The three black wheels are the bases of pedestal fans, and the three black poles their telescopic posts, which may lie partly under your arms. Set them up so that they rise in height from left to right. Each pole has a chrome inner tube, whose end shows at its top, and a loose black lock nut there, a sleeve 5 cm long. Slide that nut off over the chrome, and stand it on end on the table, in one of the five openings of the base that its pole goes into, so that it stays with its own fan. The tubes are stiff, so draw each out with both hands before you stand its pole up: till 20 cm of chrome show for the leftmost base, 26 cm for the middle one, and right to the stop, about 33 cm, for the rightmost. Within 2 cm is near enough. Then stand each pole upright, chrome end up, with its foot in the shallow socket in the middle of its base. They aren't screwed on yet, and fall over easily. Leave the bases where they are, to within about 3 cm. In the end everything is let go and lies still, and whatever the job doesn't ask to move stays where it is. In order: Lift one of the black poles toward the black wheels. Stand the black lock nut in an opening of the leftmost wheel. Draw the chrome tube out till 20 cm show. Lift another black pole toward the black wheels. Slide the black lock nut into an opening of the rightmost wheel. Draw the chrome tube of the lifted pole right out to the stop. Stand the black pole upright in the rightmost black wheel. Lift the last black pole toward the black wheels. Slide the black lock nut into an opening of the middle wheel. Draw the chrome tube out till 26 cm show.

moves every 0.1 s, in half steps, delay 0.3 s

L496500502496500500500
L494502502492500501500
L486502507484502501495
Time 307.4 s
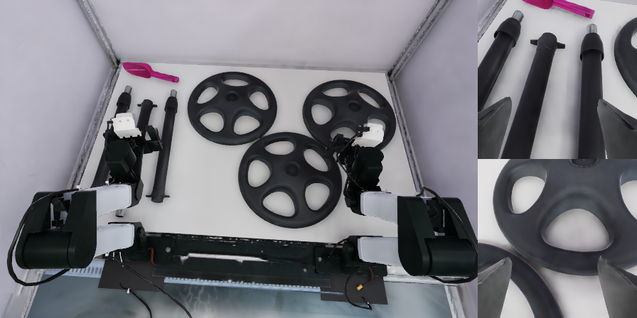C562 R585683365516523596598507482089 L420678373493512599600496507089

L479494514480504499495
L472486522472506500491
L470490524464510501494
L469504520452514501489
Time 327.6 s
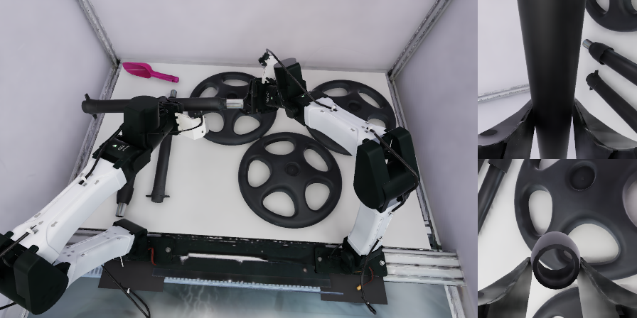C562 R505668390444557560583531547046 L450643373528543586505589454037

R512548497495496462490
R510542495494496468490
R506538494494496470490
R505532490494496476490
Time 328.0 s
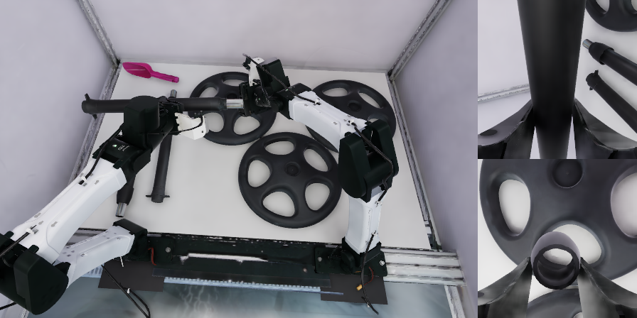C562 R504675393455567560586514549046 L450643373528543586505589454037

R503532490494496478490
R505532490494496478490
R504532494494496478490
R503528492493496482490
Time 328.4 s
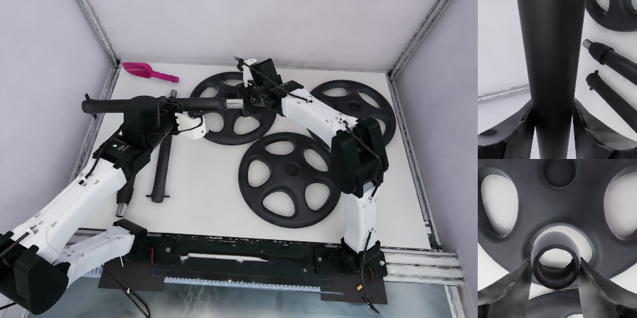C562 R504678394461570560587506550046 L450643373528543586505589454037

R503524486493498486490
R505520484493498490490
R505516484493498492490
R505516484493498492490
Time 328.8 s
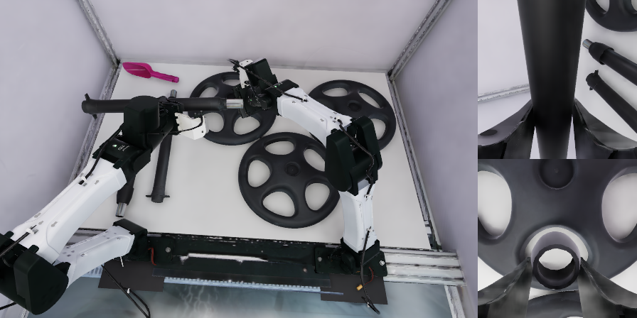C562 R504680396465572559586500551046 L450643373528543586505589454037

R503516484493498492490
R503514486494498494490
R501512488496498496490
R502508494
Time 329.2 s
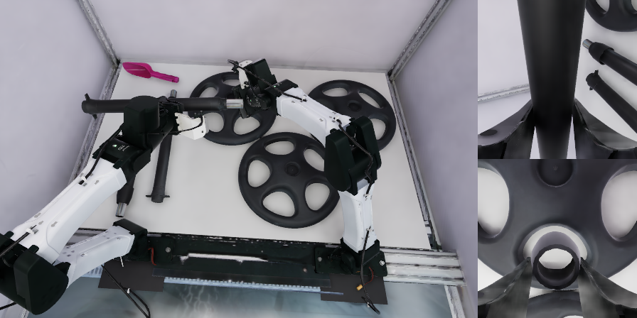C562 R504681395466573559586499551046 L450643373528543586505589454037

R502506498
R502506498
R502506498
R502506500
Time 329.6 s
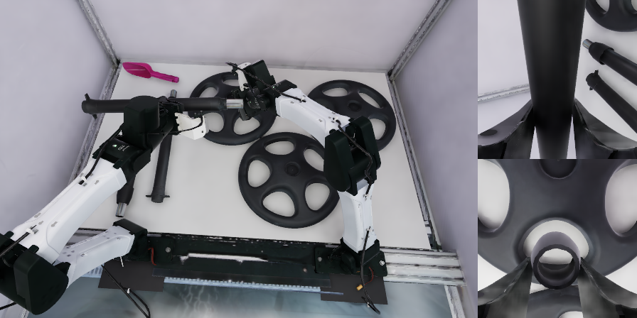C562 R504682394467575557586499551046 L450643373528543586505589454037

R502506500
R500506500
R502506500
R500504500
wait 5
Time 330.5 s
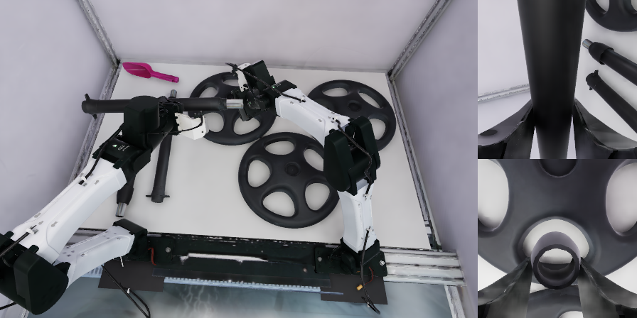C562 R504682394467575557586499551046 L450643373528543586505589454037

R500512498
R500524498
R500542498
R496544504
R493542509
R491532511506500504490
R489522513506500504490
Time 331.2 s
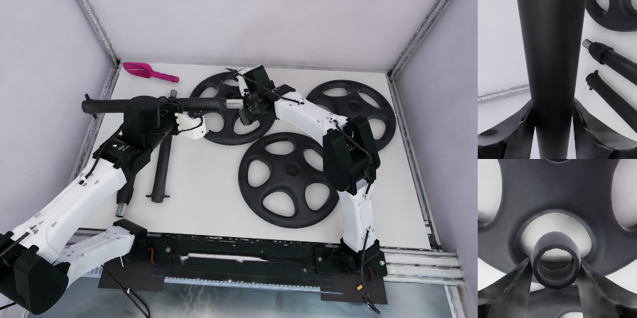C562 R506689392468577555586499552046 L450643373528543586505589454037

R489512513508500505490
R489508513508500505490
R491508511506500504490
R491508511506500504490
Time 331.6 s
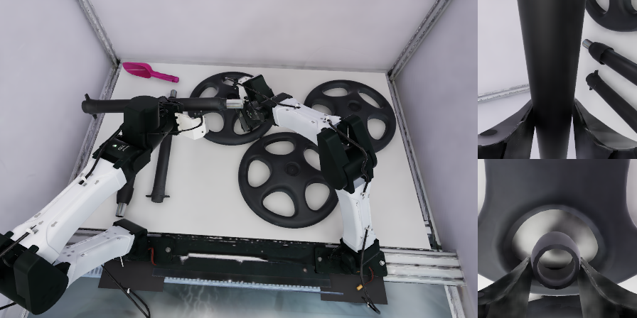C562 R506695392468577555586499552046 L450643373528543586505589454037

R491508511506500504490
R493508509
R492504507
R494504504
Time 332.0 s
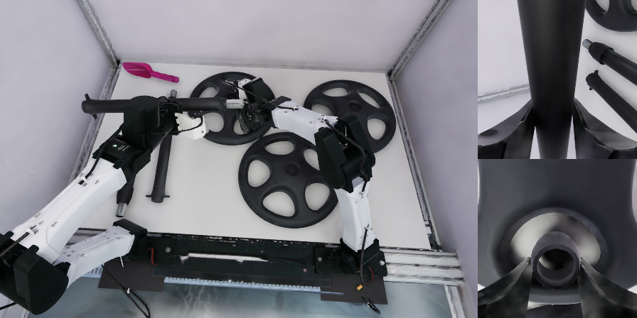C562 R505698392468577556586499552046 L450643373528543586505589454037

R496504502
R496504502
R496504500
R498504500
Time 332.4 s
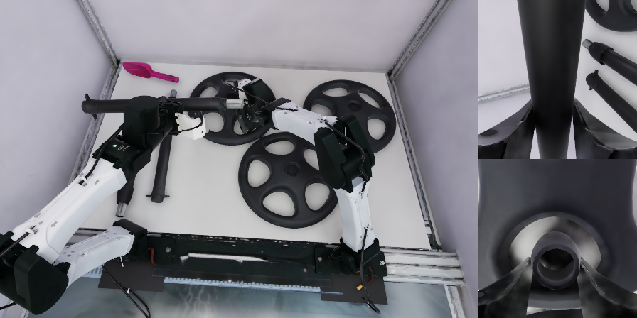C562 R505698393467575557586499552046 L450643373528543586505589454037

R498504500
R498504498
R500504498
R500504498
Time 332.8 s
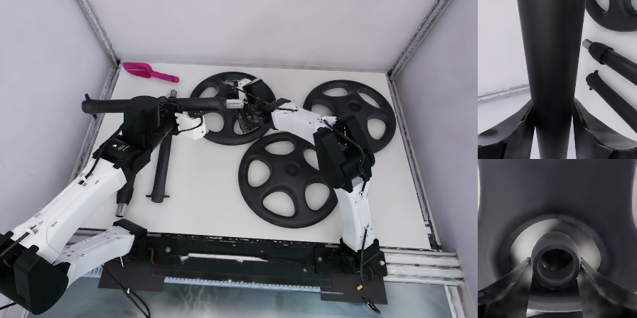C562 R505698393467575558586499552046 L450643373528543586505589454037

R500504498
R500504498
hold
R500502498498500500514
R500504498498500500512
R500502498498500500511
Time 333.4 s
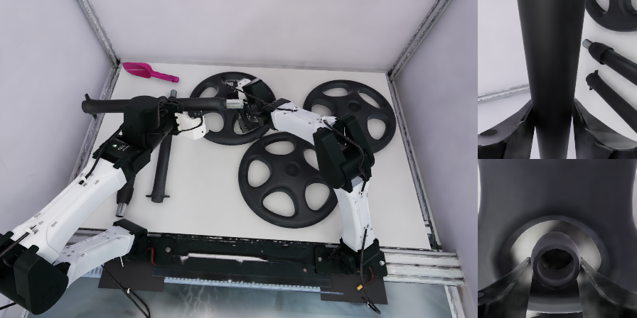C562 R504698393467574558586498551046 L450643373528543586505589454037

R500496498
R500486500
R500484500
R500484500
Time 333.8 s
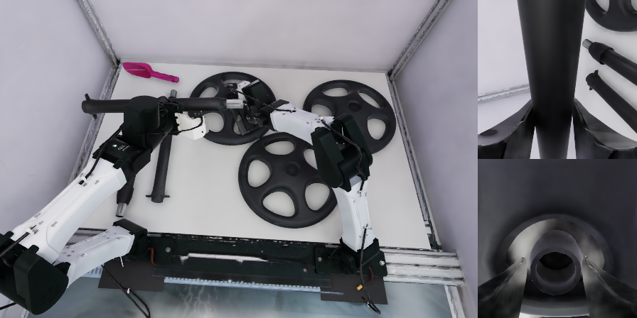C562 R505701393468576557586498552057 L450643373528543586505589454037

R500474500
R500462502
R500438502
R500410506504502504500
R503380512505506510500
R505358520507512518500
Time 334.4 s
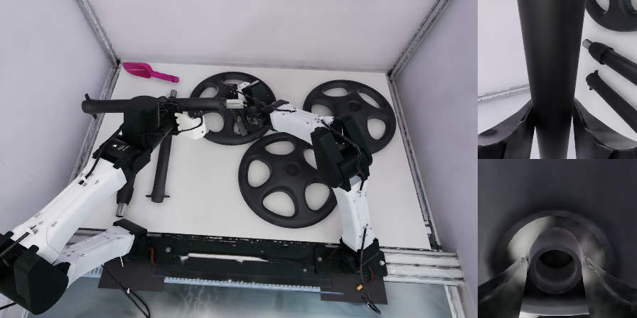C562 R505701392468577555586498552057 L450643373528543586505589454037

R514358523508518527500
R520370521506524534500
R532392520505532540500
R534406520503536544500
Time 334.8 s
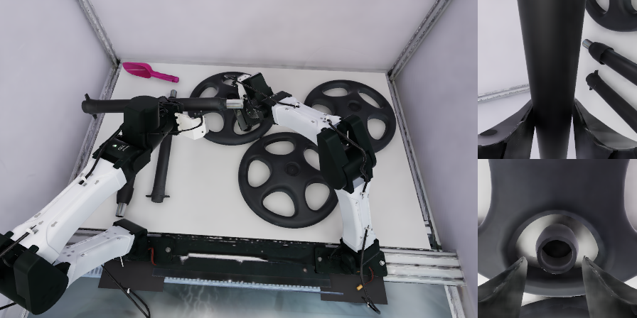C562 R504688393467576557587501550057 L450643373528543586505589454037

R529412510503538548500
R521412507506540552500
R514402501510540553500
R510392499512542555500
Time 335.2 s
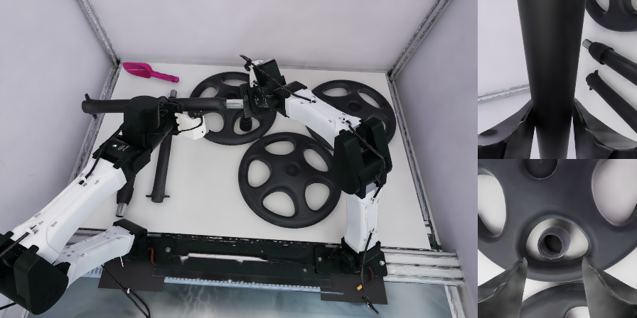C562 R509677394465571561592515535057 L450643373528543586505589454037

R506386494514542555500
R505382492516544555500
R503386484514546553500
R500388478514548551500
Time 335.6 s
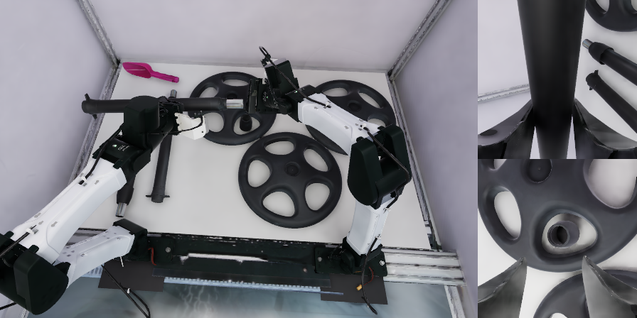C562 R511668390463564567592535518057 L450643373528543586505589454037

R496390470514548551500
R489394463514548549500
R489398459514548549500
R491400459514550549500
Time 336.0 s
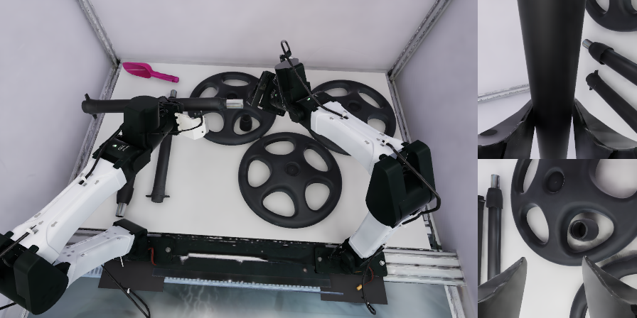C562 R512656385465555576584554501057 L450643373528543586505589454037

R493410456514552549500
R493416454514554549500
R487424453514554549500
R478430451514552549500
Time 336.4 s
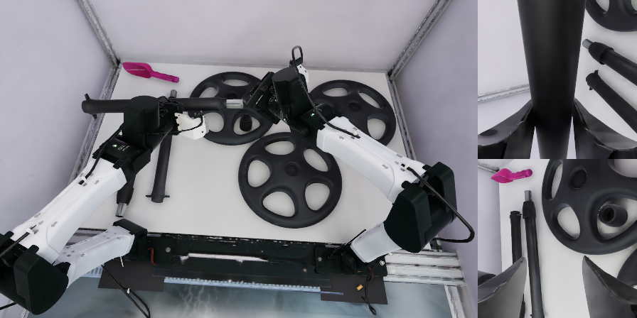C562 R509645376471546584571569487057 L450643373528543586505589454037

R481444455514554549500
R491458463513558547500
R496476470513558545500
R499484480515556543500
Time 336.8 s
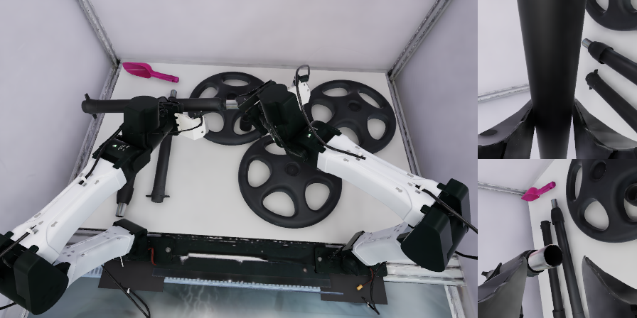C562 R503636365479538590553582478057 L449644373528544586505588453037

R505490492513548535500
R506500502512542529500
R504510506510536523500
R500512506509532519500
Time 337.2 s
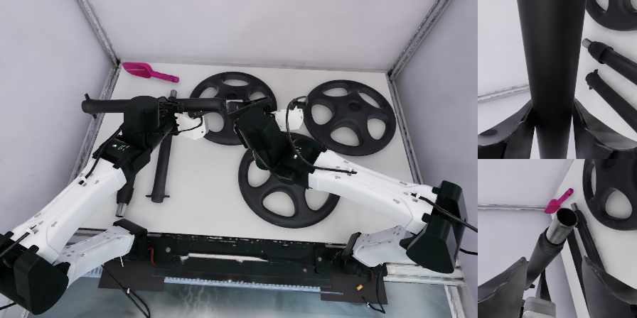C562 R499634358490531595532591473057 L449644373528544586505588453037

R498512504509528517500
R500512504509526515500
R500508506509524513500
R500510506509522511500
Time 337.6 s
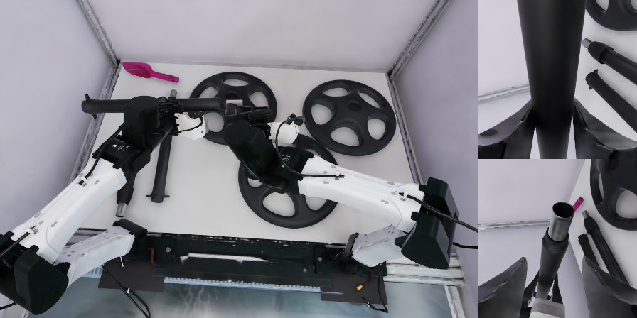C562 R498636357499528596520594473057 L449644373528544586505588453037

R500508506507518510500
R503502508507514508500
R507496508506512506500
R507494508506510502500
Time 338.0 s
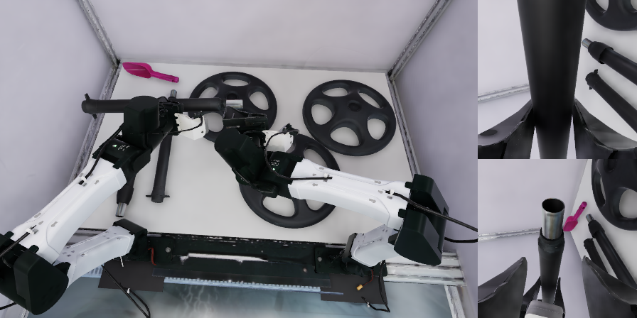C562 R497638357504527596513595473057 L449644373528544586505588453037

R507496508504510500500
R505496508504508500500
R504496506504506500500
R502494504
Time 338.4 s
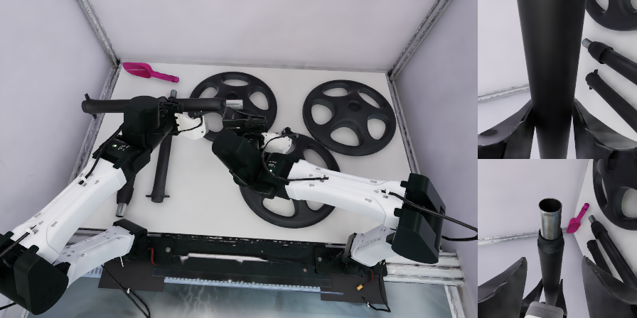C562 R497638357506526596510596474057 L449644373528544586505588453037

R500490502
R500492502
R498494500
R498496500
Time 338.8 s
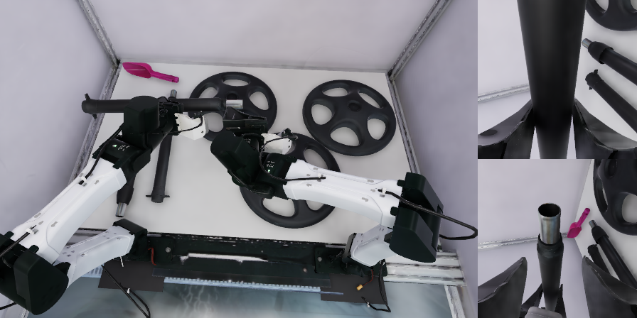C562 R498638358508524597510596475057 L449644373528544586505588453037

R498496500
hold
hold
hold
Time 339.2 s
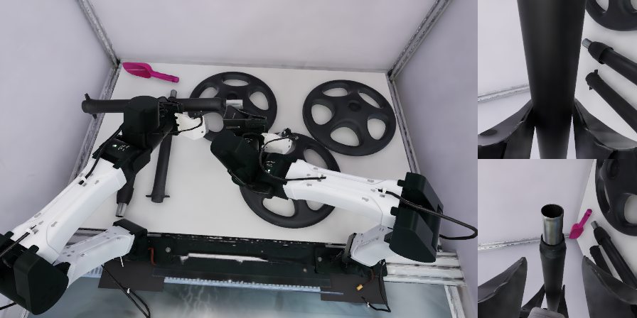C562 R498638358509524597509596475057 L449644373528543586505588454037

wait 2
R499504512
R502506524
R503510544
R502514554
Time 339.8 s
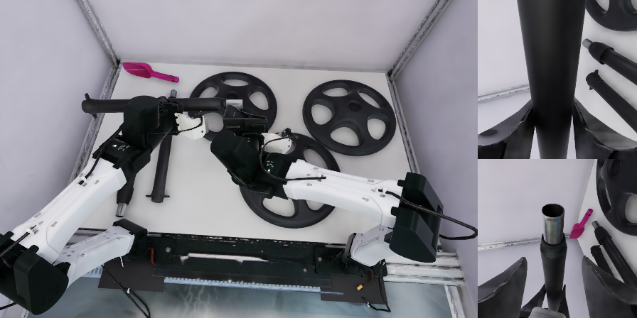C562 R498637358508524597509596475057 L449644373528543586505589454037

R504514556498500500500
R499512546
R494506529
R496504524
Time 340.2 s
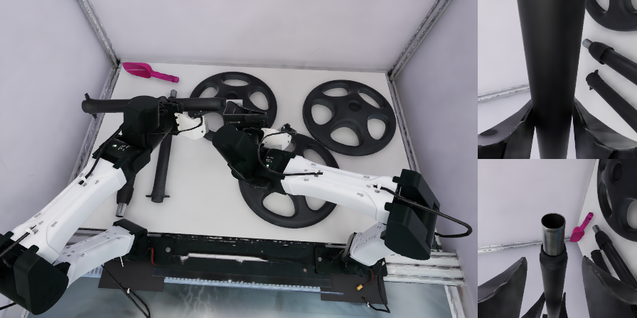C562 R498639364510524597510596475057 L449644373528543586505589454037

R498504524
R500504526
R500506528
R500508526
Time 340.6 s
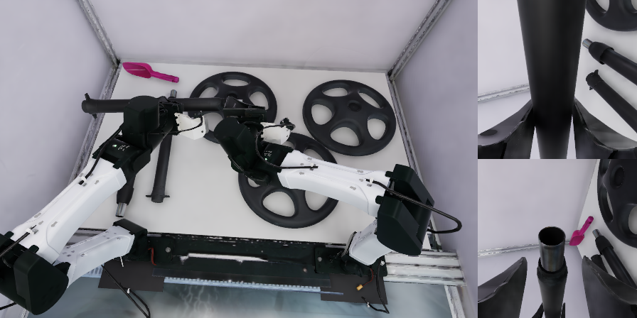C562 R498639367510524597510596475057 L449644373528543586505589454037

R500508526
R500506522
R499504516
R497502510
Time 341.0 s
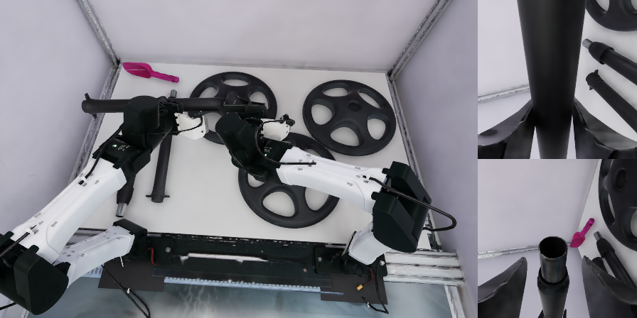C562 R498640370510524597510596475057 L449644373528543586505589454037

R499502508
R499502508
R500504506
R500502504
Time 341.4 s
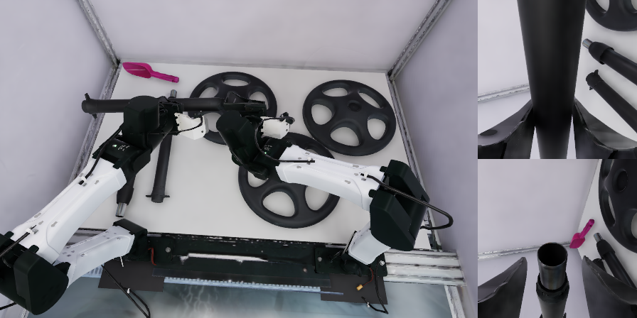C562 R498640371509524597510596475057 L449644373528543586505589454037

hold
hold
hold
hold
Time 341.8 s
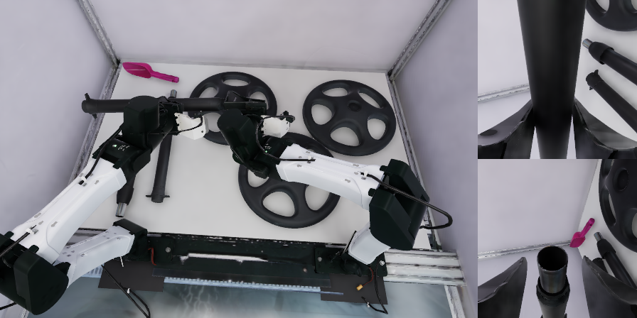C562 R498641372508524597509596475057 L449644373528543586505589454037

R502500500500502500460
R502500500500502500460
R502500500500502500460
R502504500500500498476
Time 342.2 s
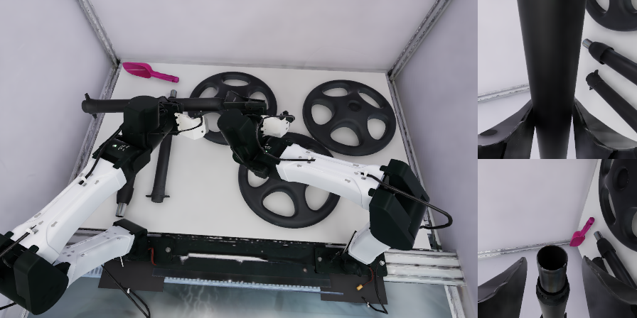C562 R498641372508525597509596475046 L449644373528543586505589454037

R502506500500500498476
R502506500500500498476
R514506497 L492500501
R524506496 L486502501
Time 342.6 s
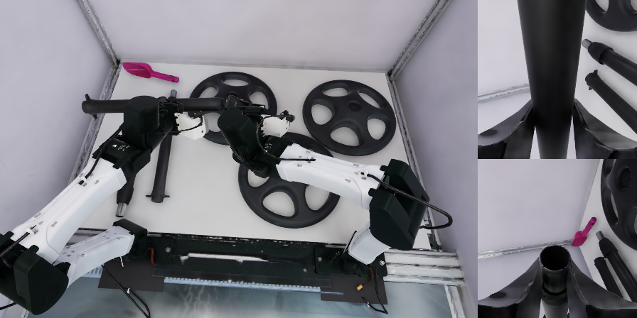C562 R498640372508524597508597475024 L449644373528543586506588454037

R554504496 L468502502
R582502492 L450504502
R580498492498502494490 L450504500
R584492492497504492490 L442500500502494502490
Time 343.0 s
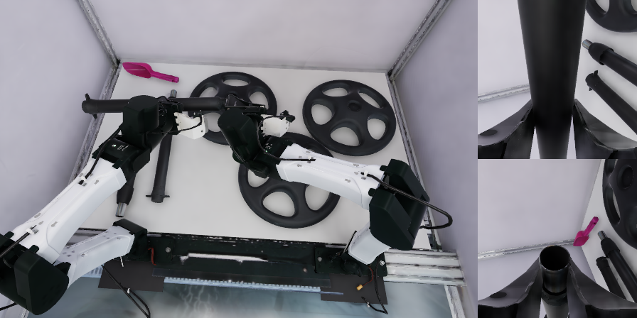C562 R498640372507523597507597476024 L450644373530543585505588453037

R578494494497504492490 L442498500502492504490
R586502496498506494490 L440504500500490504490
R588502498497508492490 L442504500500490504490
R570502499497510492490 L452504498500490504490
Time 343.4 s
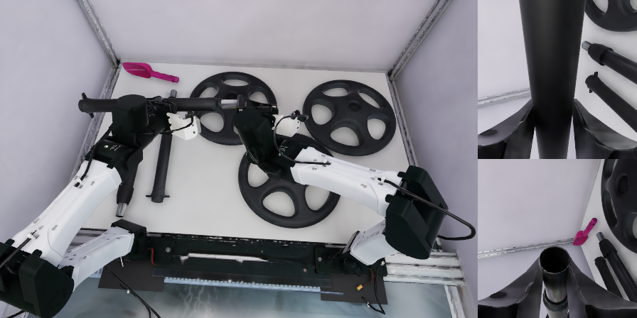C562 R505639371504524597507597476024 L445644374534543584505588453037

R562502499497510492490 L456504497500490504490
R560506500498510494490 L460504497500490506490
R564508499498510494490 L460504497500490506490
R566506497498512494490 L460504497500488506490
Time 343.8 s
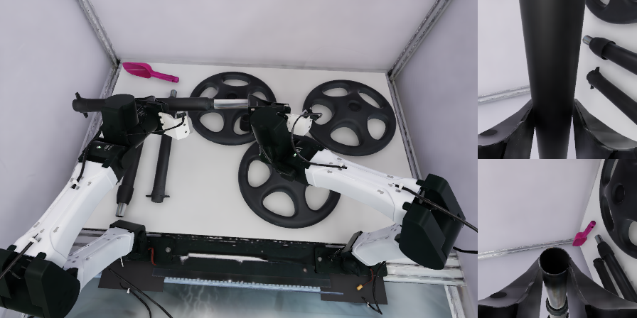C562 R511638371503524597508597476024 L441644374534542584506588453037

R562504497500512494490 L458502497500488506490
R562504497500512494490 L458504497500488506490
R562504499500512494490 L456504499500488506490
R556504500497512492490 L460506499500488506490
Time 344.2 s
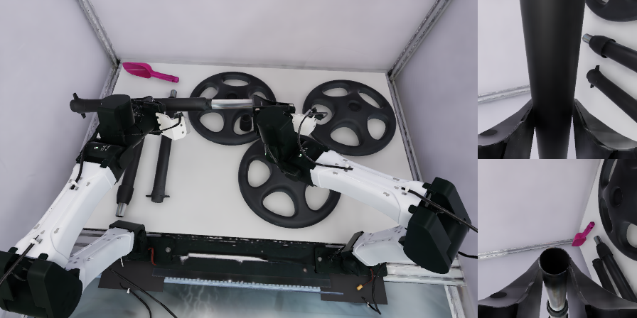C562 R514638371503524597508597476024 L440644374535542584505588453037

R548504500497512492490 L464504499500488506490
R544506499497512492490 L468504498500488506490
R544506499497512492490 L470504498500488506490
R544506499497512492490 L470504498500488506490
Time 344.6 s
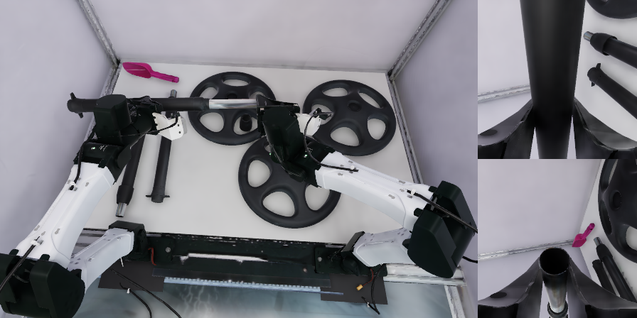C562 R516638371502524597508597476024 L438644374535542584505588453037

R542506499498512494490 L468504498500488506490
R536508501500512494490 L470504498500488506490
R526508502500510494490 L472504500500488506490
R518510503500508494490 L478504502498488506490
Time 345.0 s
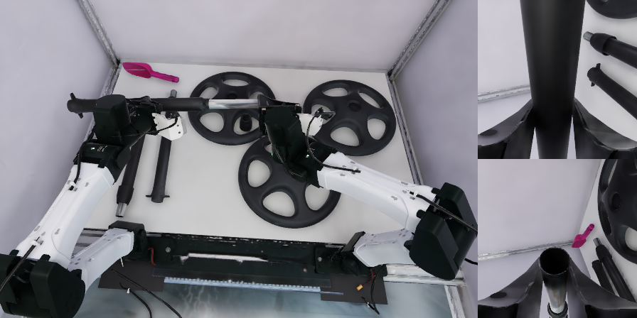C562 R518637370503524597508597475024 L438644374535542584506588453037

R514508503500508494490 L480502501498490506490
R512508503500508496490 L482502501498490504490
R512506503500508496490 L484502501498490504490
R510506503500506496490 L486502501498492504490
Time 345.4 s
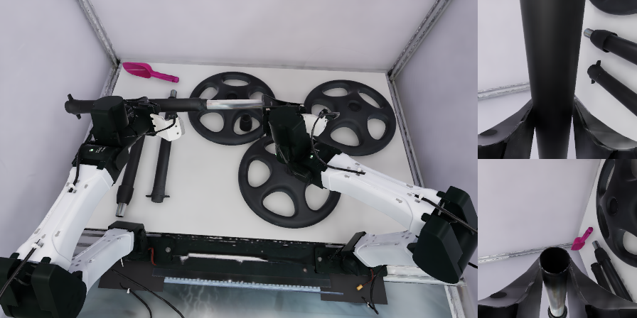C562 R520638370504525597508597475024 L437645374534542584506588454037

R510506501500506496490 L490502501498494502490
R508506501500506496490 L494502500
R506506502500504496490
R504504502
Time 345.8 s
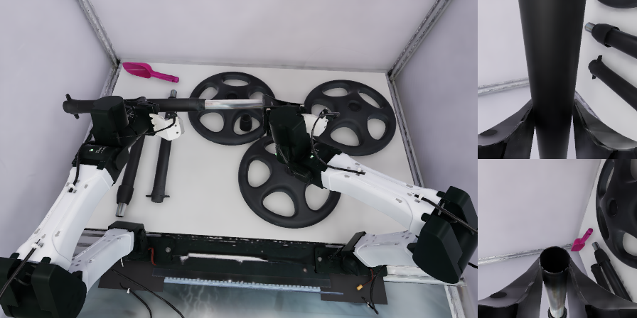C562 R521638370505525597508597475024 L435645374530543585506589454037

R502504500 L506498502
R498504500 L508498501
R496504500 L508498501
R496504500 L508498501
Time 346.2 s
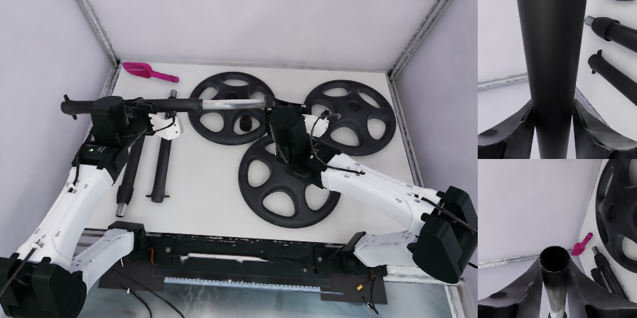C562 R522638371508524597508597475024 L433645374528543586506588453037

R496504500 L508496501
R496504500 L508498501
R496504500 L508498501
R496504500 L506496502
R496504500 L506496502
R496502500 L506496502
R496502498 L506496500
R496502498 L506494500
R496502498 L506494500
R496502498500498498533 L506494500
R496502498498498498533 L506494500
R496500498500498500530 L506496500
R466486494503488516500 L518498499502508498490
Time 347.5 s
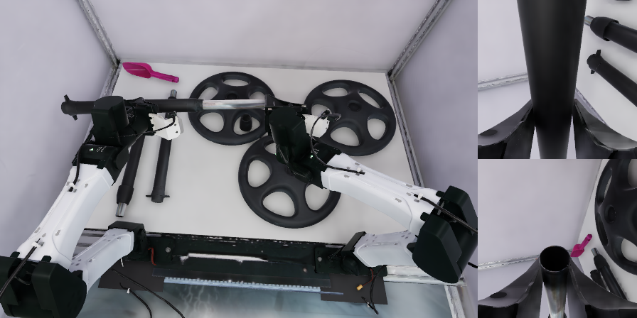C562 R522638371509524597509596475025 L433646374528544585506588453037

R451478494506482522500 L526502498500512496490
R454478495506482522500 L526502498500512496490
R456478497506484522500 L524502498500512496490
R465478487505486520520 L522502498500510496490
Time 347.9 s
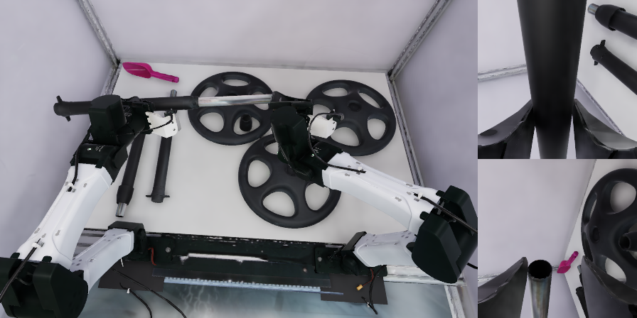C562 R528641372519525595516594472056 L430645374523544587506588454037

R478478478503490514520 L514502499500506496490
R499474456503492510515 L508502499
R515470437502496506500
R535468425 L504502504500500496490
